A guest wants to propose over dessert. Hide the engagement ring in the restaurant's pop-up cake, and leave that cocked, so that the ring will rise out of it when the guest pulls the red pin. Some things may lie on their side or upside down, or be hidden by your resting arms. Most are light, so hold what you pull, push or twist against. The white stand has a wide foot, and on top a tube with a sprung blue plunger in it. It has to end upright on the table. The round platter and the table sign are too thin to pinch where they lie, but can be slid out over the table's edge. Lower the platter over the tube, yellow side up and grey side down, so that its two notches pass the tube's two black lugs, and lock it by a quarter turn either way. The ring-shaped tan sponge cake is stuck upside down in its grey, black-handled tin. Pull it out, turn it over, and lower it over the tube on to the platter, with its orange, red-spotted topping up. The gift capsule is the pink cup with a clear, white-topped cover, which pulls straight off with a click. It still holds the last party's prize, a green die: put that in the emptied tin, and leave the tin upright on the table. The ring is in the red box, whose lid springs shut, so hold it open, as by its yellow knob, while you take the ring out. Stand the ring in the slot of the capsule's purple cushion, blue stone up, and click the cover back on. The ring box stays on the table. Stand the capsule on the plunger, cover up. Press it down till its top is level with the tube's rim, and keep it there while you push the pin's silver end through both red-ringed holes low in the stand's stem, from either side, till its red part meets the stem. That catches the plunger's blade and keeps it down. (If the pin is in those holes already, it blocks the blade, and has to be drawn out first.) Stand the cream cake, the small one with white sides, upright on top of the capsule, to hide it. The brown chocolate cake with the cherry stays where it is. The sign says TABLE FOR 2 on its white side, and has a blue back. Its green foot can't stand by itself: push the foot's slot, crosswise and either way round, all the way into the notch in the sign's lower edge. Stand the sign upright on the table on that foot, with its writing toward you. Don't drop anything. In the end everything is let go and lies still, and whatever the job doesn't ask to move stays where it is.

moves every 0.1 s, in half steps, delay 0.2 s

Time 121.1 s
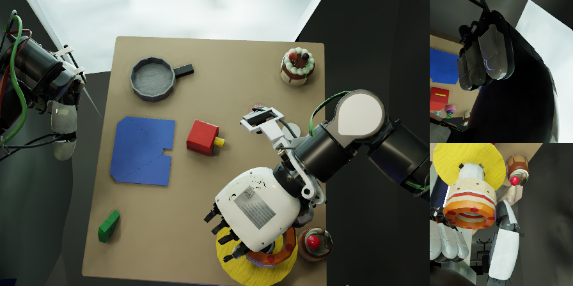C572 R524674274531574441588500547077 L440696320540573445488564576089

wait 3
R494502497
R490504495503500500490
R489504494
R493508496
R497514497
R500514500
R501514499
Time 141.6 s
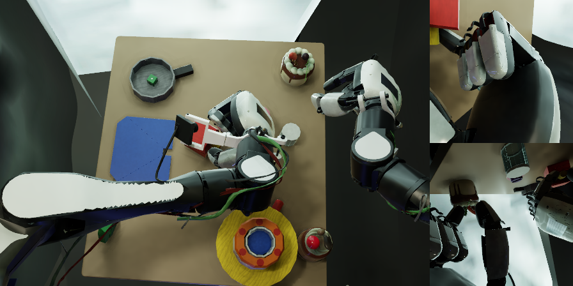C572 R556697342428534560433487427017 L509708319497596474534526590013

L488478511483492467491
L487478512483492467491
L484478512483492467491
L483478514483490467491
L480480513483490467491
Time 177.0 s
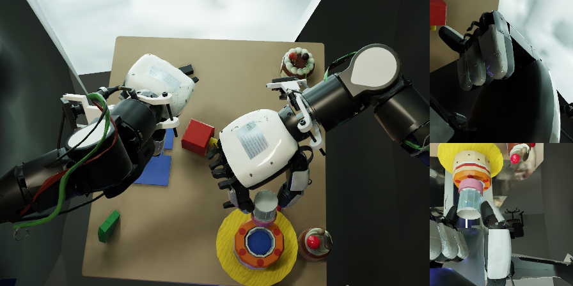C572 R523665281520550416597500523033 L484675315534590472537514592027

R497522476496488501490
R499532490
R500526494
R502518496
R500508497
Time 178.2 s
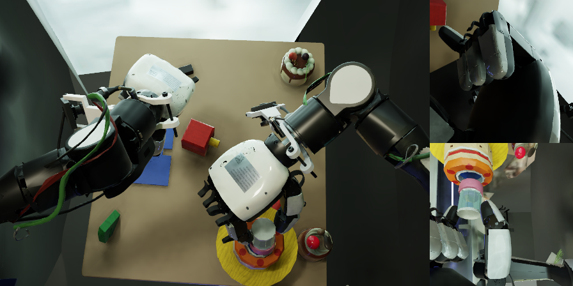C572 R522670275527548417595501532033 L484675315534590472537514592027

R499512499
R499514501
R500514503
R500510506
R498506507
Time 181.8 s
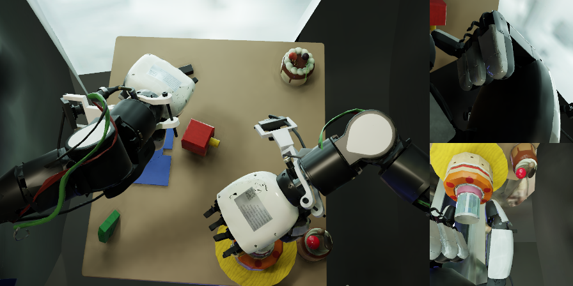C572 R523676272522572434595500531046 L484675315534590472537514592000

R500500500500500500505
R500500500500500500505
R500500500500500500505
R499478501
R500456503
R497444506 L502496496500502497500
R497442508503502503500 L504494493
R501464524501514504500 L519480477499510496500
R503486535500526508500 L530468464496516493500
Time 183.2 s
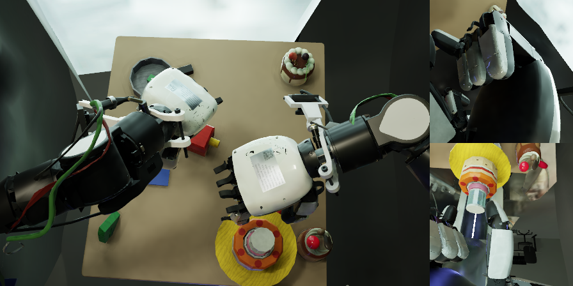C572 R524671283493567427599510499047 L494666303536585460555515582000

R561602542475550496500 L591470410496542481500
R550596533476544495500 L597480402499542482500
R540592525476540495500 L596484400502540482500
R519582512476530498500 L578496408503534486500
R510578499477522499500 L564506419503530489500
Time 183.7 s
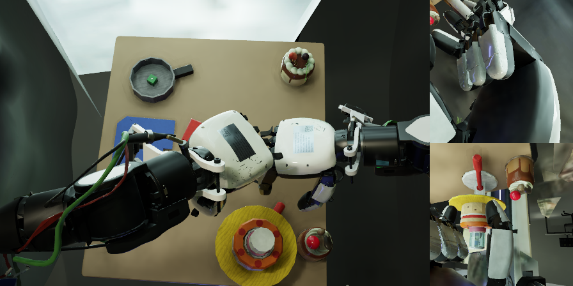C572 R536694294460552424590505456047 L516659280534578447581504558000

R504560493483512499500 L537524446500520494500
R505544490486506499500 L520536468500512497500
R500522494493502501500 L506544486
R500510497 L500546492
L497530494
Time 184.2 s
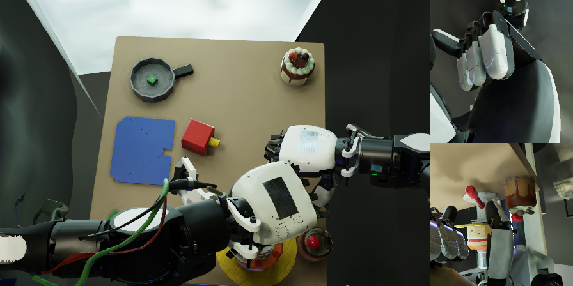C572 R537704293453543423585500448047 L524664271531577445588499548000

L499514496
hold
hold
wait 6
R497506497500502500482 L497508500
R495514491500504500482 L496518498
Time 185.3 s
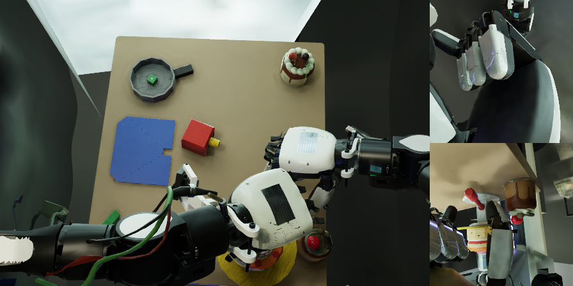C572 R537704293453543423585500448048 L523668271531577444588500548000

R495518486499504499488 L496524498
R495520483497504500495 L497524497
R495510488 L497516497
R498510489 L499514499
R496510490 L499516499
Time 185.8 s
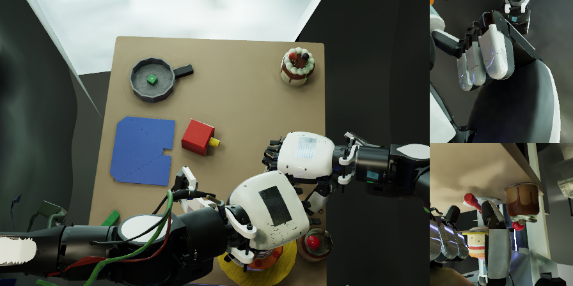C572 R536708291450543425584500445036 L523671271531577444588499548000

R496512490500502500500 L497518497
R493512490 L497518497
R493512487497504500500 L499518499
R495512488 L499520499
R496508490 L499514499
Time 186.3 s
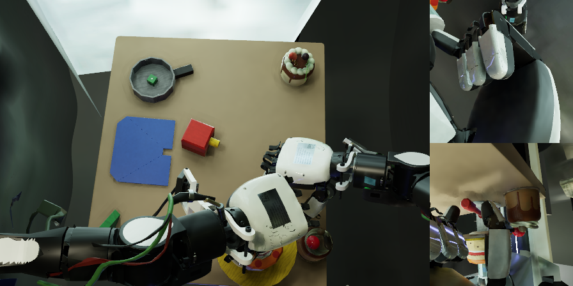C572 R535710289448543426582501443035 L524675271531577445588498548000

R497504494 L496508498
L497504500
L497504500
L497504500
L497504500
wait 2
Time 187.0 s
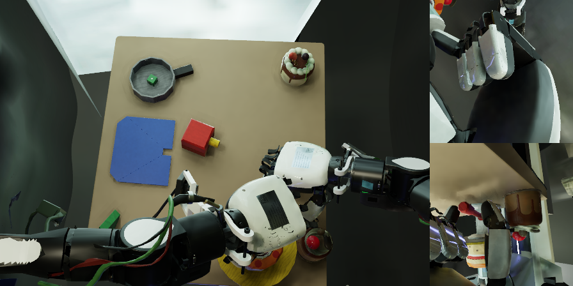C572 R535711289448543426582500443035 L523676270531577444588499548000

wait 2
R500500500500500500467
R500500500500500500467
R500500500500500500480
R500500500500500500490
R500500500500500500490
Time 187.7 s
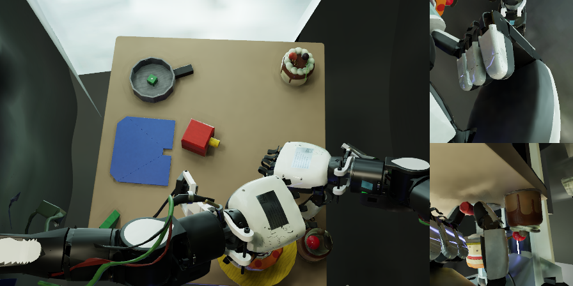C572 R535711288448542426582500443014 L523676270531577444588499548000

R500500500500500500490
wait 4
R503496506503500497490
R504494510506498497490
R507492513507498496490
R505494512506498497490
R507494513506498497490
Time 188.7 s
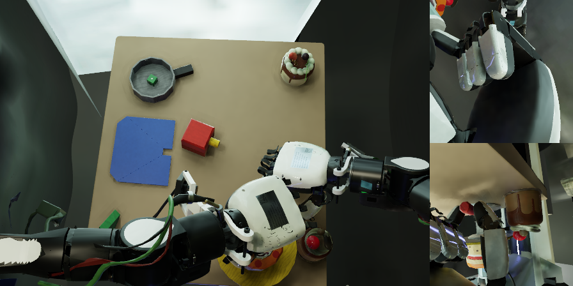C572 R535711289450544426583500444014 L523676270531577444588499548000

R508494514506498497490
R509494516506500497490
R508494517506500497490
R505494514504498496490
R507494516
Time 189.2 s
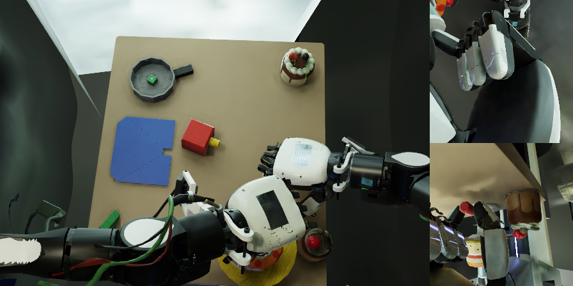C572 R536710291452548426584501446014 L523676270531577444588499548000

R508494520504498499490
R507496516
R503496509
R500496503
hold
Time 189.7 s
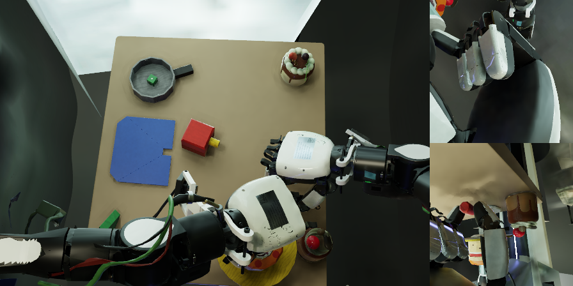C572 R537709293454550427584500446014 L523676270531577444588499548000

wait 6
L500508500
L499516499
L500518497
L499518499
L499520499
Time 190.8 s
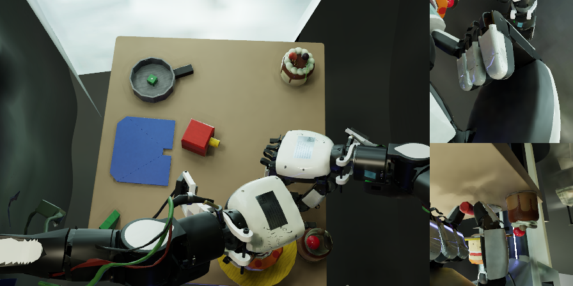C572 R537709294454550427585500447014 L523678271531577444588499548000

L497518497
L497520497
L499520499
L499520496
L497520497
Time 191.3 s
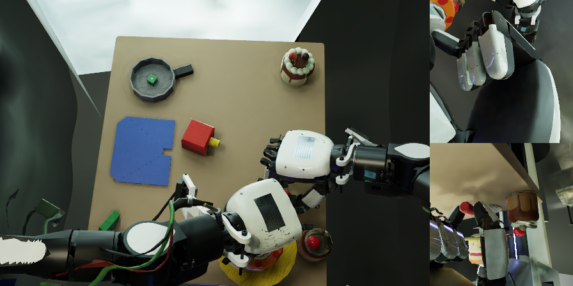C572 R537709294454550427585500447014 L523681271531577444588499548000

L497520497
L497520497
L497518497
L496518496
L494518497496498504500
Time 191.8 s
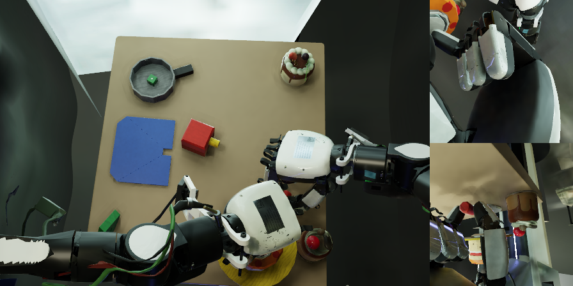C572 R537709294454550427585500447014 L524683271532577445588497547000

L494518497497498506500
L494516497497498506500
L493516496496498504500
L493518496496498504500
L493518496496498504500
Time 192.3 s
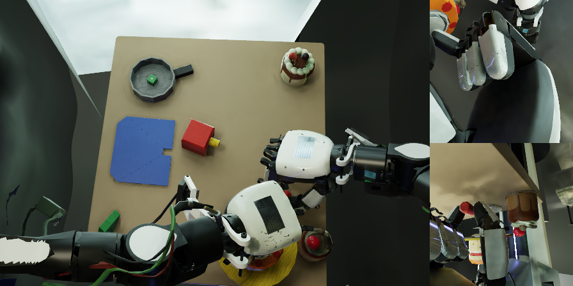C572 R537709294454550427585500447014 L524683271532577445588497547000

L493518496496500504500
R499502496 L493516496497500506500
R500504492 L493516496496498504500
R498504489 L493518496496498504500
R493502484 L492518497496498504500
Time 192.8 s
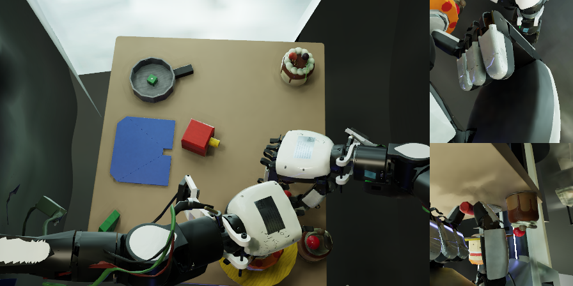C572 R537709294454551427585501447014 L524683271532577445588496547000

R492502483 L493516496496498504500
R491502481 L493518496496498504500
R489500483 L493518496496498504500
R491500484 L493518496497498506500
R491500484499502499490 L493516496497498506500
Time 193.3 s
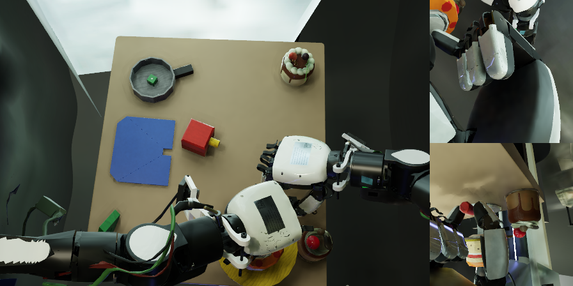C572 R535709290454551427585501447014 L524683271532577445588496547000

R491500484 L492518497496498504500
R489500483 L493518496496498504500
R489500483 L492518497497498506500
R493500487 L492516497496498507500
R492502488 L493516496496498507500
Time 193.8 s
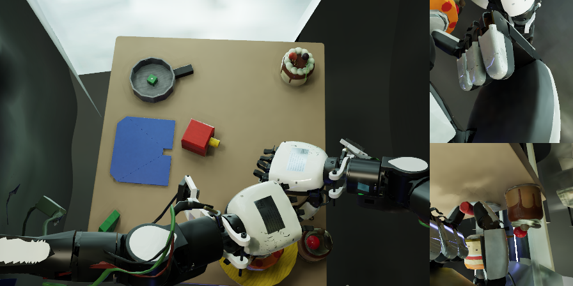C572 R534709289454552428584500446014 L524683271533577445588496547000

R493502490 L493516496496496504500
R493502490 L492516497496498504500
R493502490 L492518497
R493502490 L493516496496498504500
R493502490 L492516497496496504500
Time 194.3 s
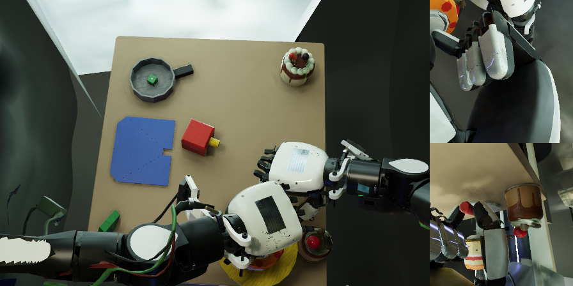C572 R534709289453552429584500445014 L524683271532578445589497546000

R495500491 L492518497496498504500
R493500493 L492518497496498504500
R493500493 L492516497496498504500
R493500493 L492518497496498504500
R495500494 L492518497496498504500
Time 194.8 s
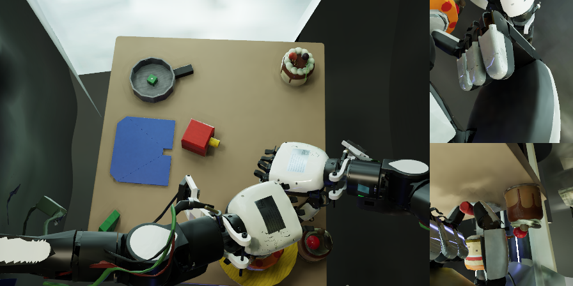C572 R535709289453552429583500445014 L524683271532577445588496547000

R500500500500500500490 L492516497497498506500
L492518497497498506500
L492516497496498504500
L492516497496496504500
R503500503 L494512497496496504500
R504500507 L494504497497498506500
